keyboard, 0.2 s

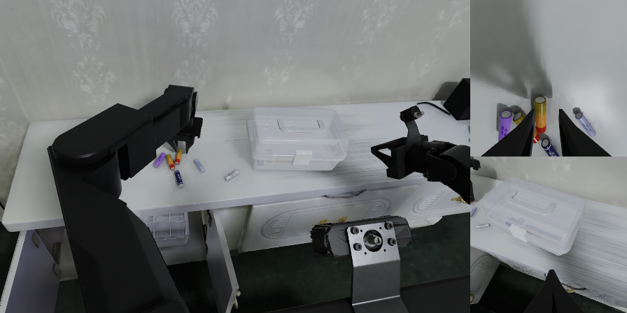R 382 504 515, -42 58 70, 85 -1 52, 0. L -66 665 623, 2 100 -1, 100 -2 -6, 25. Base. Camera 1022, 9 73 67, 99 -12 0

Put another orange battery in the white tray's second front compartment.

L> a5 f9 s2 j1 x1
